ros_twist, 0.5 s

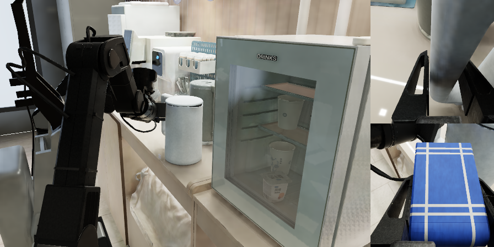R 308 121 215, 50 77 -39, 84 -55 0, 52. L 430 302 128, 90 23 -37, 24 -97 -1, 24. Camera -4 -720 494, 43 84 -33, 89 -45 1

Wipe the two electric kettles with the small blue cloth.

right_twist: {linear: {x: 0.000, y: 0.000, z: 0.000}, angular: {x: 0.00, y: 0.00, z: 0.00}}
right_gripper: {position: 0.011}
left_twist: {linear: {x: 0.000, y: 0.003, z: -0.004}, angular: {x: 0.00, y: 0.00, z: 0.02}}
left_gripper: {position: 0.040}
